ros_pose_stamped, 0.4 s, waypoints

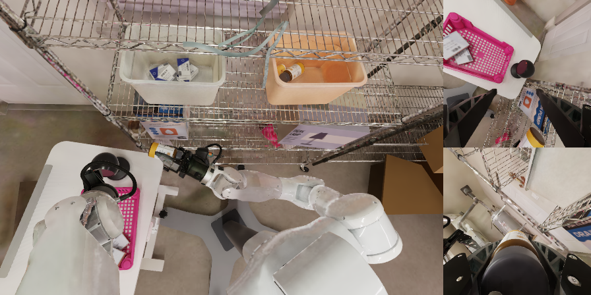R 448 124 240, 78 55 29, 55 -40 -73, 50. L 409 297 297, 45 12 -89, 89 -15 43, 79. Camera 225 91 876, 21 -22 -95, -52 -85 8
right_pose: {position: {x: 0.4477, y: 0.1236, z: 0.2403}, orientation: {x: -0.591, y: 0.075, z: -0.592, w: 0.543}}
right_gripper: {position: 0.0498}
left_pose: {position: {x: 0.4094, y: 0.2967, z: 0.2969}, orientation: {x: 0.726, y: 0.644, z: 0.214, w: 0.107}}
left_gripper: {position: 0.0793}

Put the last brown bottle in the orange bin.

right_pose: {position: {x: 0.4452, y: -0.0002, z: 0.2649}, orientation: {x: -0.564, y: 0.067, z: -0.737, w: 0.366}}
right_gripper: {position: 0.0089}
left_pose: {position: {x: 0.3920, y: 0.3111, z: 0.2969}, orientation: {x: 0.574, y: 0.775, z: 0.234, w: 0.124}}
left_gripper: {position: 0.0805}
